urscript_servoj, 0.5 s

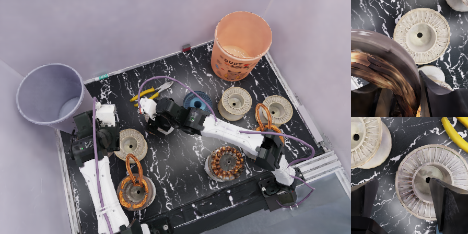R joints 46 128 116 -30 -8 -6, 401 133 142, 41 61 -67, 82 -57 -1, 75. L joints 2 99 104 -73 10 20, 359 303 225, 39 -16 -91, -35 -94 2, 34. Camera 122 145 1045, 29 -11 -95, -33 -94 0
servoj([0.7999, 2.2386, 2.0196, -0.5288, -0.1353, -0.0972]) # right
rq_move(38) # right
servoj([0.0372, 1.7267, 1.8115, -1.2743, 0.1762, 0.3556]) # left
rq_move(155) # left

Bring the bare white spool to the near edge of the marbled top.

servoj([0.7998, 2.2672, 2.0418, -0.5398, -0.1324, -0.0914]) # right
rq_move(37) # right
servoj([0.0373, 1.7267, 1.8115, -1.2743, 0.1762, 0.3539]) # left
rq_move(255) # left
